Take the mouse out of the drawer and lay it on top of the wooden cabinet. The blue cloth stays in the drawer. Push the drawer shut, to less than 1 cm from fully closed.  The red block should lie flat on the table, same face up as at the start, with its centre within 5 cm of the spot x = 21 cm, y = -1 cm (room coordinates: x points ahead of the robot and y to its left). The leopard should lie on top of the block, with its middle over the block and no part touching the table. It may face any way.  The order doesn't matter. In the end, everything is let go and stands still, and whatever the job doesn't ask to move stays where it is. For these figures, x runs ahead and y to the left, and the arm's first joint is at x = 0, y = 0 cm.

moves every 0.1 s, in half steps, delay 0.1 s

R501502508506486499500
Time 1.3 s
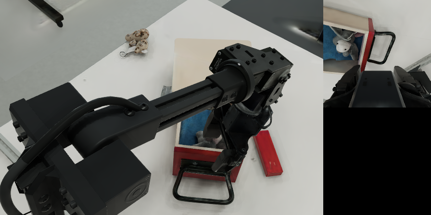C554 R522619315471595485486511598056

R506502513511470496500
R507502517513462496500
R506502521513462494500
R506502523513462494500
R506504523513462494500
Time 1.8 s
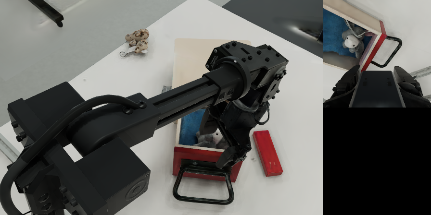C554 R522620318476596488460502592056

R506504523513462492500
R506504523513462492500
R506504523511460492500
R506504521511462492500
R506504521511462492500
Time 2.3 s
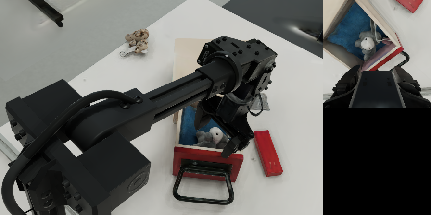C554 R522621323483598493431493572056

R508504521509462490500
R506506521509460490500
R506508521509460490500
R507508519507460491500
R507510519504460489500
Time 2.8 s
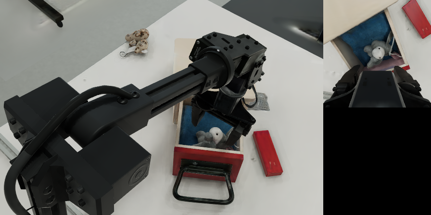C554 R523622328489599497413492548056

R507510517506462489500
R505510515505464491500
R504508511503474493500
R503512508501478494500
R505514505501478492500
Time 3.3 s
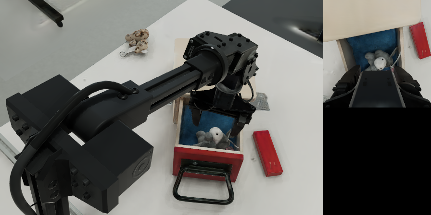C554 R524624331496600501403496525056

R503514506501478492500
R503508504501486496500
R502504502500494498500
hold
R504502501
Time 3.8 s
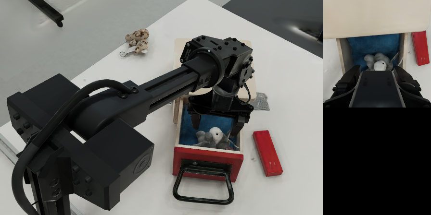C554 R524626332498600501402498517056

R504500501
hold
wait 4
R500512500
R500524500
R500530498
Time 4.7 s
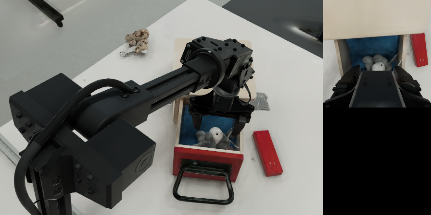C554 R524628332499600501401499517056

R499532496
R497528496
R497526496
R500520498
R497520496
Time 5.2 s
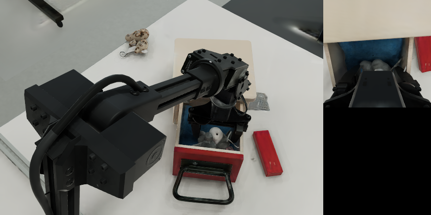C554 R524635332499600501401499516056

R500512498500500500494
R499506496500500500494
R499504496498500500488
R499502496498502500488
R499502496498502500488
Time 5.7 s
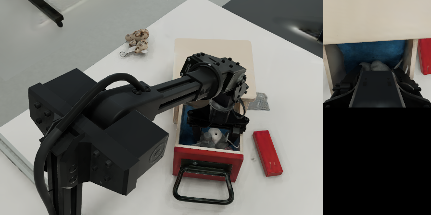C554 R524636332500600501401500516045

R499502496498500502488
R500500498500500502488
R500502498500502500488
R500502498498502500494
R500500498500500500494
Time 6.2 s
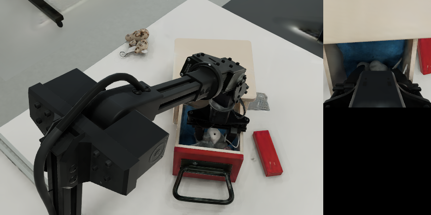C554 R524636332500600501401500515042

R500488500500500500494
R500474502500502500504
R501458506
R501446504
R504432511
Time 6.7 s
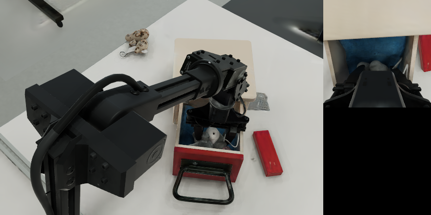C554 R524631331498600499401498515042

R504426513
R503432516
R503440516
R500464510
R499482506
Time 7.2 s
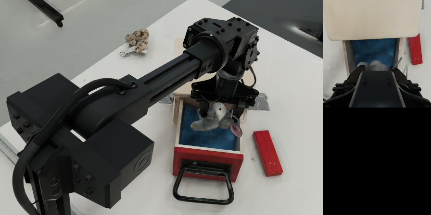C554 R525619334498600500401498515041

R498492502
R498492502
R498492502
R499490504
R498492502
R500496500
hold
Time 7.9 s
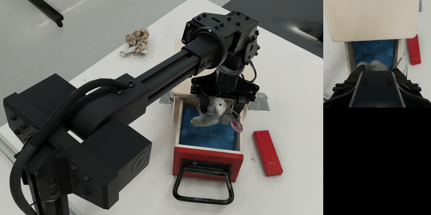C554 R525618334499600501401499515041

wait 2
R500492522
R498482547
R497484567
R494494574
R495502554
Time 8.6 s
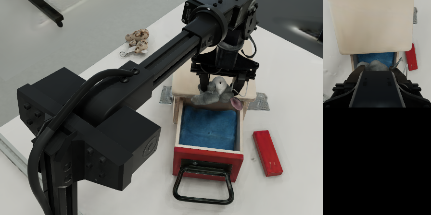C554 R525612345500600502401500516041

R497508551
R497508553
R499508539
R497516531
R497514531
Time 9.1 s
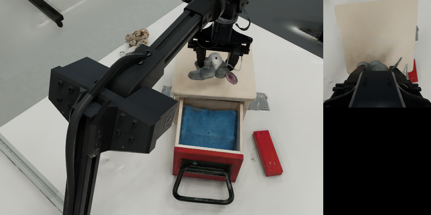C554 R524613357500600502401499515041

R498514527
R497520521
R498520514
R500520510
R499516508
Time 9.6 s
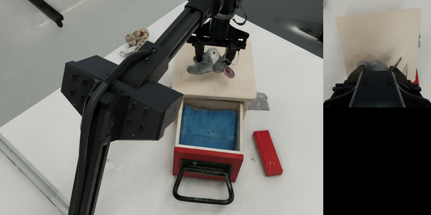C554 R524616360499600500401499515041

R501516508
R501520506
R501520504
R501516504
R503510506502500500516
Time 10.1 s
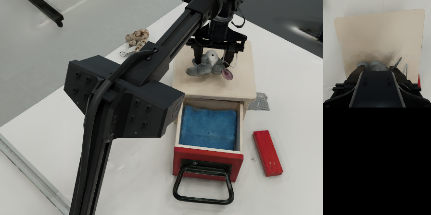C554 R524617361499600500401499515043

R503508504500500500516
R501508504500500500511
R501508504
R502508502
R500504502
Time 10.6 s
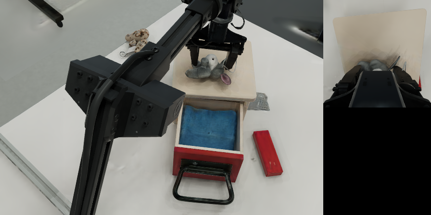C554 R524619361498600499401498515053

R500504502
hold
hold
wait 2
R500480500
R500462500
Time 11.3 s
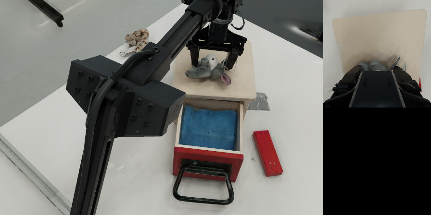C554 R524618361499600500401499515053

R497448484504500499500
R496440466506500499500
R494460444512498498500
R494488428514500500500
R496502419518502499500
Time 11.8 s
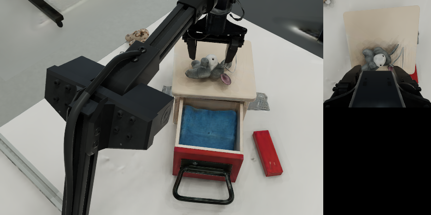C554 R522611353502600505401501513053

R503496445514502500500
R501496445512502500500
R497504436516502499500
R497506421518502499500
R501498445514504500500
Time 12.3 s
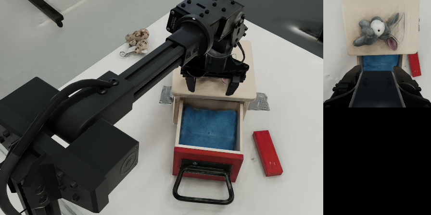C554 R521613338503598518401500512053

R501498445514504500500
R497506436518502499500
R497508421518504499500
R503500445514506500500
R503510449514506498500
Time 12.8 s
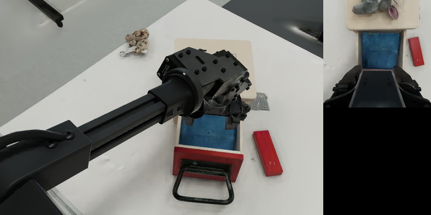C554 R520615325503596529401499513053

R498524441516502497500
R496530430518504499500
R502516453514508500500
R504532467512508500500
R502552475516504497500
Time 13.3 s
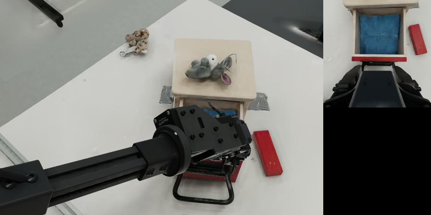C554 R519623314505590543401501511053

R500558474513506502500
R502548489507506503500
R503542504
R501528520
R499516531
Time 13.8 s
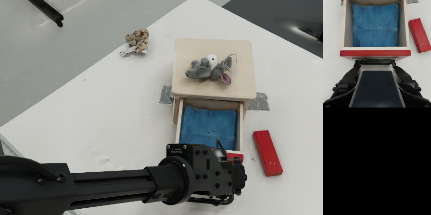C554 R520633314507589546401500514053

R501506538
R501500542
R504498548
R505498552
R506498560
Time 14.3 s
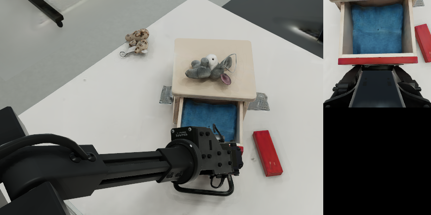C554 R520634323505589546401497516053

R505498564
R505496566
R507498562
R503498544
R504498538
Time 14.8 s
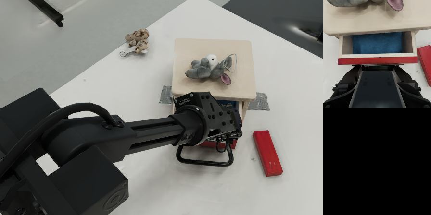C554 R522634335505589546401497516053

R504496536
R503496532
R503496528
R504496524
R502498524
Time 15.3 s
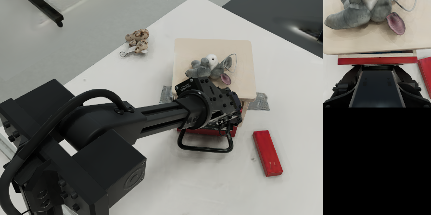C554 R523634341505589546401497516053

R501498518
R503496518
R503496520
R501496520
R500498514
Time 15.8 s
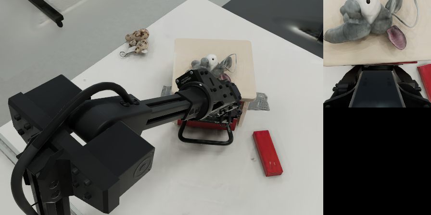C554 R523634345505589546401498516054

R501498508
R501496504
R501496504
R501496504
R501498504
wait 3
R499494480
R499490458
R521486444486494498500
R544488436471490499500
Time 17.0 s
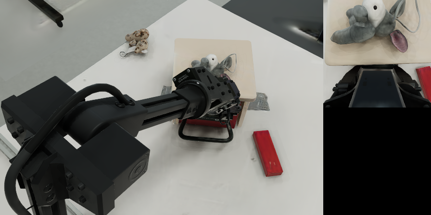C554 R523632341505590544401501511054

R537496453480496501500
R548500470482498501500
R560506469474490502500
R554508474478494504500
R556516474476494504500
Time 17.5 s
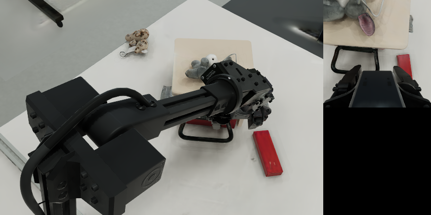C554 R535630336505596529400504502054

R563518475470490505500
R549516479478494504500
R538526483481494505500
R536528486481492505500
R532526488485494505500
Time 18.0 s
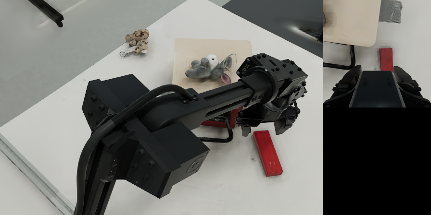C554 R547634335503599513400504494054

R518530487485496507500
R512530486487496506500
R508528486487496504500
R506524487489496504500
R500520490493498505500
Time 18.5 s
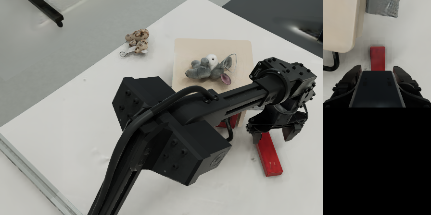C554 R551639334502600504401502490054

R500518488495500505500
R500518488495500505500
R500518488
R500516490
R500508490
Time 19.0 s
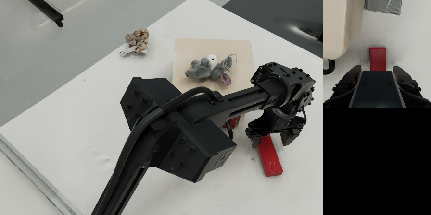C554 R550643334499600502401500490054

R500506488
R502502487
R500502490
R498502490
R500502490
R501502492
R501504494
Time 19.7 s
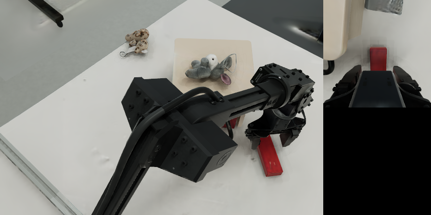C554 R550643334499600502401500489054

R501502496
R501502496
hold
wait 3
R503510493
R504518487
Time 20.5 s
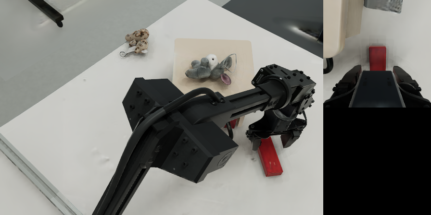C554 R551643333499600502401499489054

R504522487
R502526489
R501524496
R500522498
R498516498500500500492
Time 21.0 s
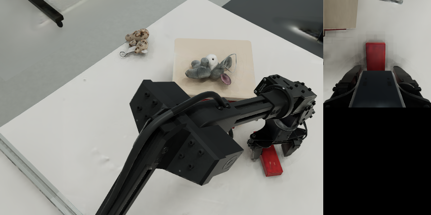C554 R552648331499600502401499489054

R498508500500500500492
R500502500500500500484
R500502500500500498484
R500502500500500500484
R498502502500500500484
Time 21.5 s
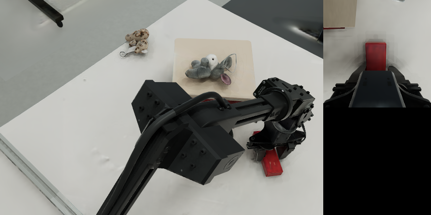C554 R552649331499600501401499489033

R498502502500500500484
R498502500500500500484
R500500502500500500492
R500500502500500500492
R498486500500500500492
